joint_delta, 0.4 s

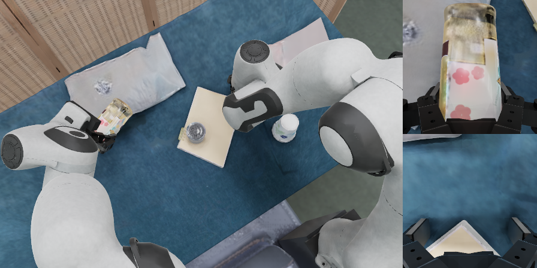R joints 0 25 -1 -135 0 161 47, 500 -256 6, -1 -1 -100, -100 4 1, 85. L joints -6 21 3 -120 -52 143 62, 609 148 126, 18 -47 -87, -93 -36 0, 54. Camera 193 91 1124, 25 -16 -95, -54 -84 0

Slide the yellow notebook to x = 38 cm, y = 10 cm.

R497507502503502505497500 L500503498499500504500476
